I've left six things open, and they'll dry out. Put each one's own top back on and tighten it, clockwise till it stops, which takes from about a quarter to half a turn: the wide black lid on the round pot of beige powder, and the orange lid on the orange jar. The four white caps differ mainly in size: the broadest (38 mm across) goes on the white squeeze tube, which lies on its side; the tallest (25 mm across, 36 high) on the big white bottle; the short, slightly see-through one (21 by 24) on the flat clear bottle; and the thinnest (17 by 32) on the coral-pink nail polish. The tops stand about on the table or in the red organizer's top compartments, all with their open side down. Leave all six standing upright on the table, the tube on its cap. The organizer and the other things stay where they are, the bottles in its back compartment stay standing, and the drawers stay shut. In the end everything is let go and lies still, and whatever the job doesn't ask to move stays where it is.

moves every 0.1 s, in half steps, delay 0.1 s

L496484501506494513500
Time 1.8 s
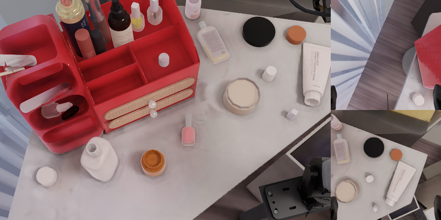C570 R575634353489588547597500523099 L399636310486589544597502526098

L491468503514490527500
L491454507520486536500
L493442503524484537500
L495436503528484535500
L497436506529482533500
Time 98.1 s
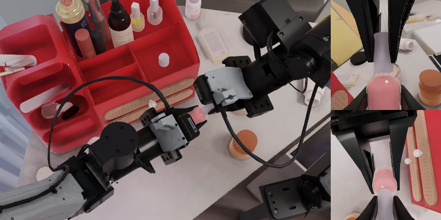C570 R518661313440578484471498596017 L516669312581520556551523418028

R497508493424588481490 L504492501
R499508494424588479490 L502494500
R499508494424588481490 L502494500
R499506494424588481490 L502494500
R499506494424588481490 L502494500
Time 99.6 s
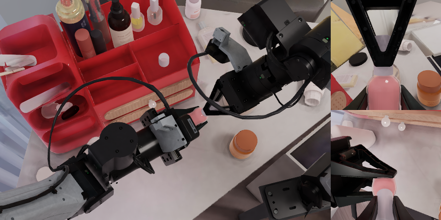C570 R519662313438577483562561549017 L516669311581519555551523417028

R499506496490506496490 L504494503
R499506496490506496490 L504494503
R499506496490504496490 L504494503
R499506496490504496490 L502494502
R499506496492504497490 L502494502
R501502496492506499490 L502494502
R500500498492506499490 L502494502
R500500498469536493490 L502494502
R500500498444568486490 L504494503
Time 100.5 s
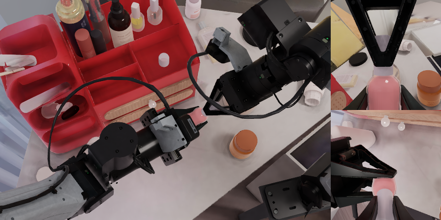C570 R519662313438577483563561547017 L516669311581519555551523417028

R500500498422594481490 L502494502
R500500498410608479490 L502494502
R500500498430584484490 L502494502
R500500498449560487490 L501494504
R500500498467538492490 L501494506
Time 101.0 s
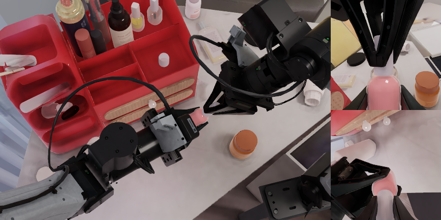C570 R520662312438576484578563497017 L516669311582519554551521416028

R498500498476526496490 L499494506
R498500498482518497490 L501494506
R498500498484514497490 L501494506
R498500498486512498490 L501494506
R498500498486512498490 L501494504
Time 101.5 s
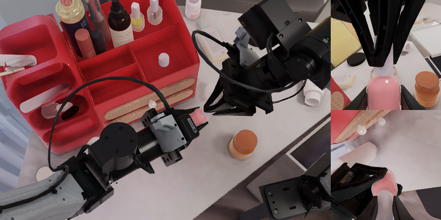C570 R520662312438577484578561486017 L516669311582519554551521416028

R498500498486512498490 L501494504
R498500498486512498490 L499494506
R498500498488512498490 L499494506
R498500498488512498490 L501494504
R498500498488510498490 L501494504
R498500498490508498490 L499494506
R498500498490508498490 L499494506
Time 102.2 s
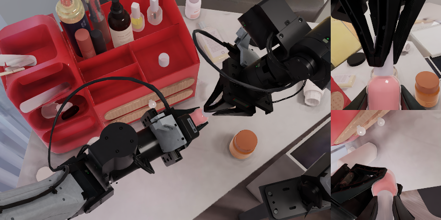C570 R520662312438577484578560483017 L516669311582519554551521416028

R498500498465540492490 L501494504
R498500498439570488490 L501496504
R498500498445566489490 L499494506
R498498498457548491490 L499494506
R498500498470532495490 L499494504
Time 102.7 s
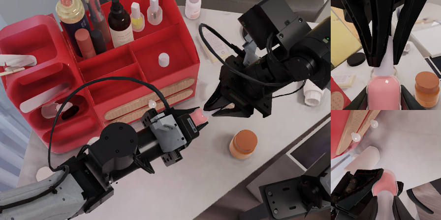C570 R520662312438577485575553460017 L516668311582519554551520416028

R498498498478522496490 L499496504506498503490
R498498498482518497490 L499496506506498503490
R498498498484514497490 L499496506506498503490
R498498498486512498490 L499494506506498503490
R498498498486512498490 L499494506506498503490
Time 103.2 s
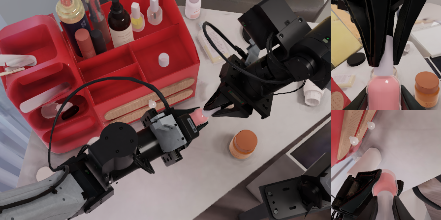C570 R520662312438577485572550452017 L516668311582519554551520416028

R498498498488512500490 L501494504506498503490
R498498498488512500490 L501494504506498501490
R498498498488512498490 L499494506506498503490
R498498498488510498490 L499496506
R498498498488510500490 L499494506506498503490
R498500500492506501490 L499494506506498503490
R500500500496500501490 L499494506506498503490
L499494506506498503540
L499494506506498501540
L497500504502498500534
L491532492493500507505
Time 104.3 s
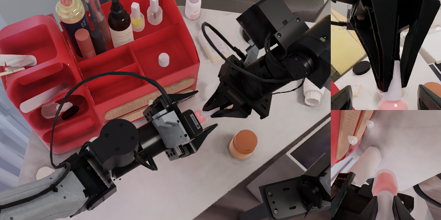C570 R519663311437576483572548450017 L518662313582513557552525419069

L490542488488502508500
L490542488488502508500
R502498502 L490542488488502508500
R502498502 L490542488489502506500
R523508520 L470530475487502506500
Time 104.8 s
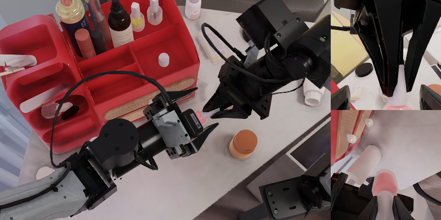C570 R519663311437576482572548450017 L518662313581513557553526419071

R543518536 L452520461487502506500
R559526545505500495490 L453522464487502506500
R564530541510496491490 L464546472484502509500
R553524531511492494490 L477578482481502515500
R561520525515494482490 L480586484479502515500
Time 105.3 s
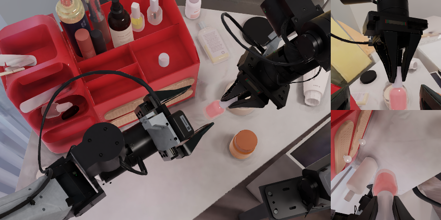C570 R531666319439578485571544445017 L514654311582508557553527420071

R572518520518498469490 L480582484482502513500
R583520526521502459490 L480582484481502515500
R589516538524506455490 L480582484481502515500
R594516532524506453490 L480580484482502513500
R599516525525506451490 L480580484482502513500
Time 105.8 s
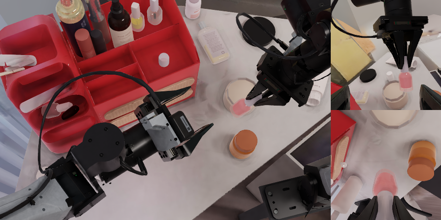C570 R545671321457590489576530443017 L514654311582508557553527420071

R576510519523502461490 L480580484480502513500
R574522507517500460490 L480580484480502513500
R578540493509502459490 L480580484482502513500
R572540492507502461490 L480580484482502513500
R565550497507502461490 L480580484482502513500
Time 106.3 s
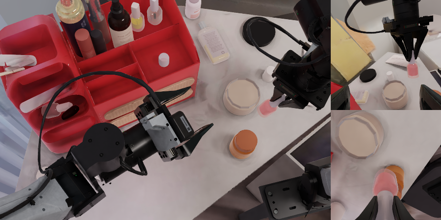C570 R556676321474597496579519442017 L514655311582509557553527420071

R556558504506502463490 L480578484482502513500
R552562505506502465490 L480578484482502513500
R542544505507502471490 L484566487482502511500
R532536505506502477490 L486560487484502509500
R521532508507500483490 L486560487484502509500
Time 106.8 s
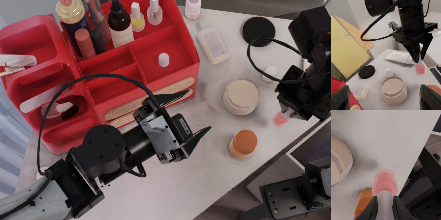C570 R564687320491600496580505441017 L514657310581511557553527419071

R517532507506500487490 L486560487484502509500
R513528504504500489490 L486560487484502509500
R513524504504498489490 L486560487484502509500
R511520506504498490490 L486560487484502509500
R511520506504498490490 L490546490486502508500
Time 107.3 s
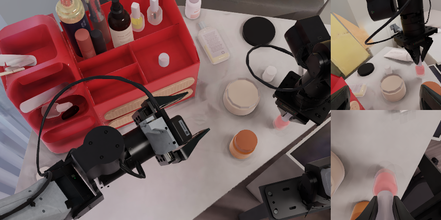C570 R565692320493600497580504440017 L513660309581513557552526419071

R511520506504498490490 L495528495491502505500
R511520504504498490490 L496514497
R511514504504498490490 L496512499
R511508506504498490490 L496512499
R509504508504498490490 L496512499
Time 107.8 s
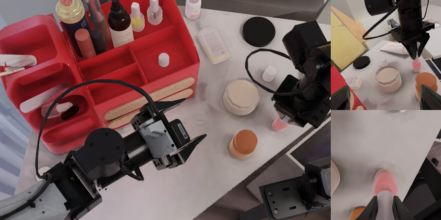C570 R566695319494600497580503440017 L512663308581517556551524418071

R509504508504498490490 L496510499
R509502508506498491490 L496510499
R509502508506498491490 L498508500
R509502508506498491490 L498508500
R509502508506498491490 L498508500
R509502508505498493490 L498508500
R509502508505498493490 L498508500
R509502508505498493490 L498506502
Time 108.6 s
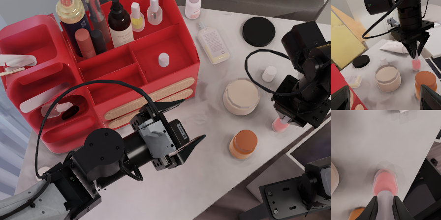C570 R566695319494600497580503440017 L512664308581517555551524417071

R509502508505498493490 L500504500
R509502508505498493490
R507500505503500492490
R506500503503500494490
R504500503
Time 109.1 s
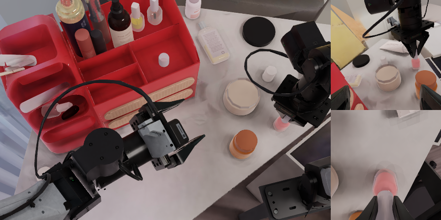C570 R566695320497600498581502441017 L512664308581518555551524417071

hold
hold
hold
hold
hold
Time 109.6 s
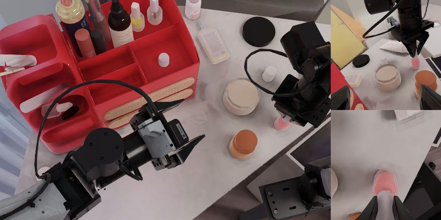C570 R567695320498600499580501441017 L512664308581518555551524417071

hold
R500498500500500500526 L497504495497492491515
R500498500500500500526 L494506489495486481515
R497468504502500500520 L490504490496482475519
R497440508504500501500 L487502494497482473513
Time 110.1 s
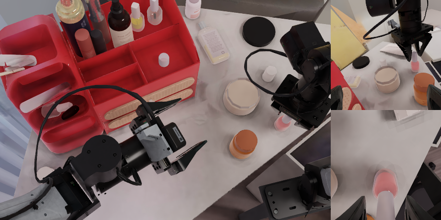C570 R567695320498600499580501441041 L511664307581512557554520418089

R493430515508500503500 L486500500495484479506
R480424533510490504510 L478502498496484477500
R470424533504480503510 L472498495499482471500
R449442548504468503524 L482496497499488480500
R435462558503460505520 L493494503499492492500
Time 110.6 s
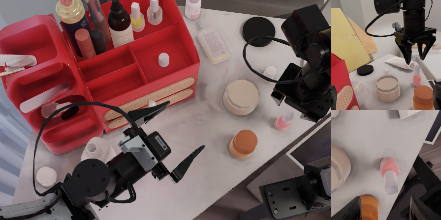C570 R564684322498600499583501445056 L508664305577498564563510423098

R446480545501464504510 L499480506503496494500
R442490545501462504520 L501478504505498495500
R435494546503462505519 L502478502505498495500
R438496542501464504509 L502478502505498495500
R448498534501468504510 L502478502505498495500
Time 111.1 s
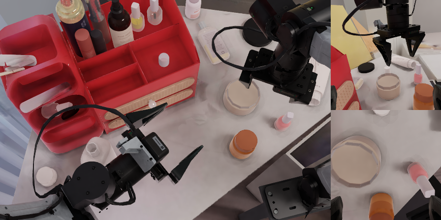C570 R553683330499600498594500465089 L508665305576498565565509424098

R452498530503472505510 L502478502505498495500
R457496527503474505505 L502478502505498495500
R461496524501478504500 L502478502505498495500
R468494523502480502500 L502480502505498495500
R470494523503482505500 L502482500505500495500
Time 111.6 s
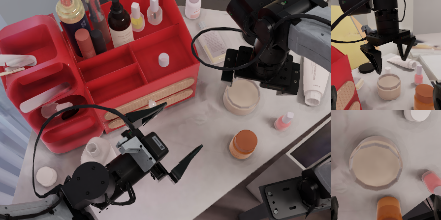C570 R546685334499600497598500480098 L507664305576497565565509425098

R470494523503484505500 L502484500
R476492520503488505500 L504490501
R487494514502492502500 L504492501
R496494510500498502500 L504492501
R497494508 L504492501
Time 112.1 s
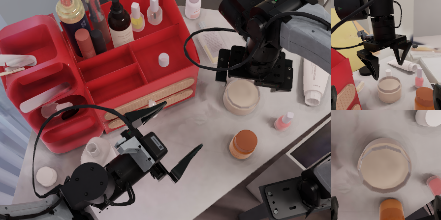C570 R544685335499600497599500484098 L507663305576495565566508425098

R496494510 L504492501
R496494510 L504492501
R497494508 L504492501
R497494508 L502494500
R497494508
R497494508
R497494508
R495494507
R495494507
R497496506
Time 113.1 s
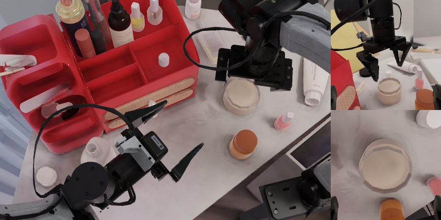C570 R543685335499600498599501485098 L508662306575495565566509425098

hold
hold
hold
R505522497498502500500
R509544493496502499500
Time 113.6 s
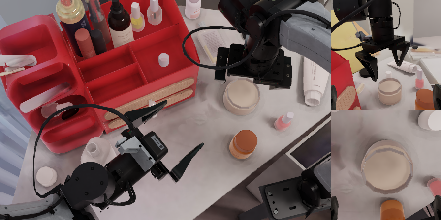C570 R543685336499600498599501486098 L508662306575494565566509425098

R514564488494502497500
R520574477489502494500
R516564478491500494500
R514554480492500497500
R513548482492500497500
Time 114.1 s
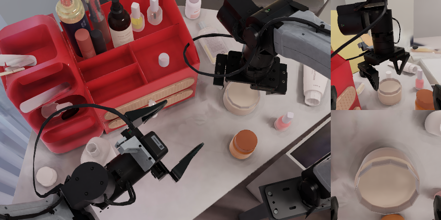C570 R543694336498600498599501485098 L508662306575494565566509425098

R513544482492500497500
R513540482492502497500
R511536482494502497500
R511534482494502497500
R508528487496502497500
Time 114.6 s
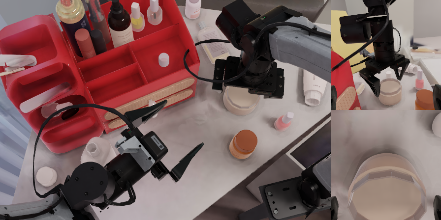C570 R543699336499600498599501486098 L508662306575494565566509425098

R506522491498502500500
R506518491
R509518485
R511518484
R511518484
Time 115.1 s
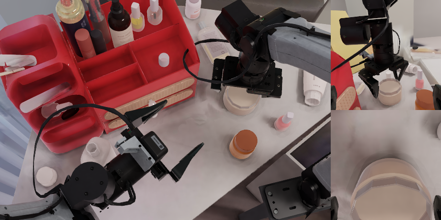C570 R543700337497600500599502486098 L508662306575494565566509425098

R511518484
R511518484494502497500
R511518484494502497500
R508514487
R508510489
R508510489
R508510489
R508510489
R508510489
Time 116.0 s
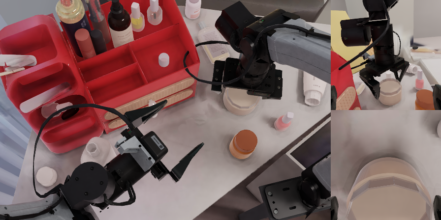C570 R543701336498600498599501486098 L508662306575494565566509425098

R505508493
R501504496
hold
hold
R500502498500500500460
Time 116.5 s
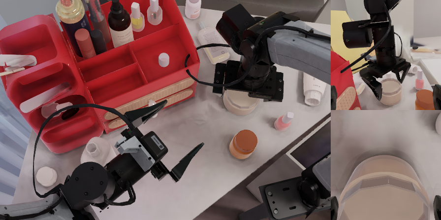C570 R544702336499600497599501485098 L508662306575494565566509425098

R500502498500500500460
R500500498500500500460
R500500498500500500460
R500500498500500500460
R498472500502498502490
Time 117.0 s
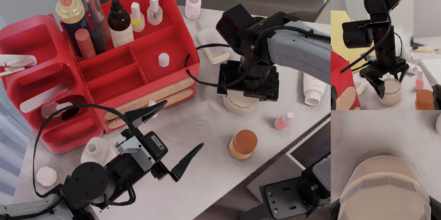C570 R544702336499600497599501485079 L508662306575494565566509425098

R496442501501496504490
R490412509505492509490
R480420525512492512490
R474414524514480523490
R479412506508468526490
R478404498509458530490
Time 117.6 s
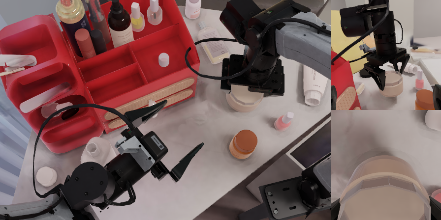C570 R544693334497600494599502490079 L508662306575494565566509425098

R470400499512450535490
R466406488511446532490
R461410479511442530490
R461420479511450528490
R459428481512456526490
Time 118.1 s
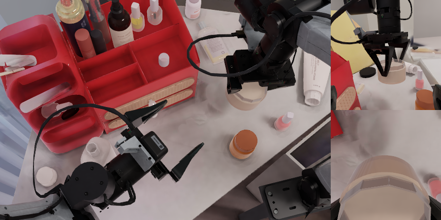C570 R542679330484598491597517516079 L508662306575494565566509425098

R459436479510462522490
R459438477510464522490
R455426468512460524490
R448414461513454529490
R454424470514462527490
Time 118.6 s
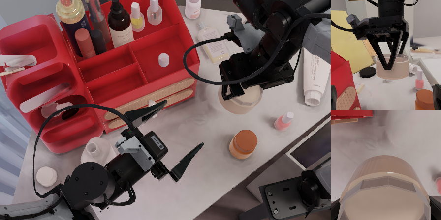C570 R536672325477597487589526537079 L508662306575494565566509425098

R455428468513462529490
R454430462511458528490
R445448468507450532490
R438468481502448533490
R427484475497452528490
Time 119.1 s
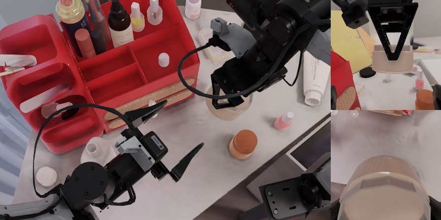C570 R528664319467593482572537558079 L508662306575494565566509425098

R410490466498456524490
R422482468498468522490
R431468464501482516490
R439458463502494513490
R440456459503498509490
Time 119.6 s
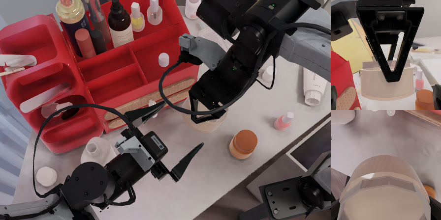C570 R517666314466590473558543569079 L508662306575494565566509425098

R457464476501504506490
R463468481503504507490
R466470484503504505490
R465468482505502505490
R468470486505502505490
